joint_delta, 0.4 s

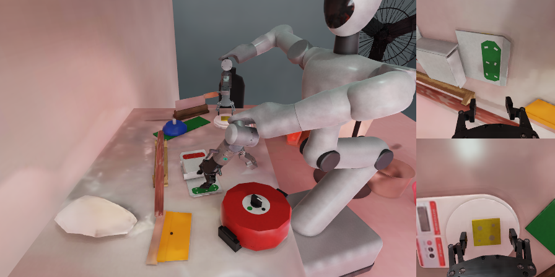R joints 40 101 -64 -103 29 14 60, 292 -438 72, 9 25 -96, 94 -35 0, 70. L joints -99 25 127 -69 25 -30 -15, 582 88 82, 35 -40 -85, 7 91 -41, 49. Camera 762 745 646, -25 -82 -51, -95 30 -1

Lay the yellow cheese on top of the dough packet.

R490485487510495494481501 L500500500500500500500499
